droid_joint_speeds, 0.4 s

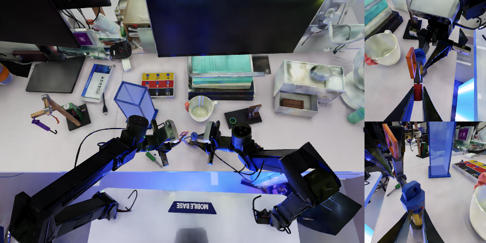R joints 31 102 30 53 -46 -10, 261 -1 75, 18 95 -25, 98 -20 -7, 17. L joints -27 72 38 -9 30 28, 240 66 119, 28 -76 -59, -94 -35 1, 12. Camera 7 5 866, 38 5 -92, 5 -100 -4

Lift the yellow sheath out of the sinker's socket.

[0.05, 0.02, 0.01, -0.02, -0.14, 0.01, 1.00, -0.02, 0.01, 0.00, 0.02, 0.07, 0.01, 1.00]
